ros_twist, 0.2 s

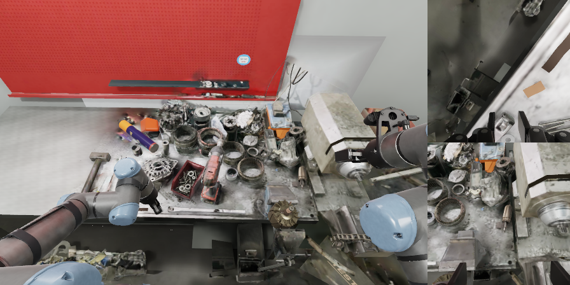R 375 -412 441, 51 -1 -86, 1 -100 1, 87. L 370 218 73, 6 -15 -99, 80 60 -4, 28. Camera -52 -24 959, 67 3 -74, 5 -100 1

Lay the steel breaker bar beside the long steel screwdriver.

right_twist: {linear: {x: 0.000, y: 0.000, z: 0.000}, angular: {x: 0.00, y: 0.00, z: 0.00}}
right_gripper: {position: 0.087}
left_twist: {linear: {x: 0.061, y: -0.343, z: -0.039}, angular: {x: -0.30, y: -0.44, z: -1.40}}
left_gripper: {position: 0.028}
